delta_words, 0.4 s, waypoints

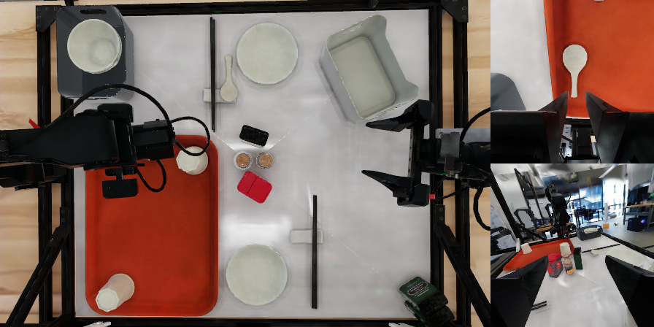R 206 523 26, -99 6 14, 15 17 97, 79. L -277 632 23, -24 97 -2, 7 -1 -100, 22. Camera 697, -3 100 0, 100 3 0

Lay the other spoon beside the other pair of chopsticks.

R right 0 tipaway 0 open 1 L down 46 away 2 tipaway 0 close 1
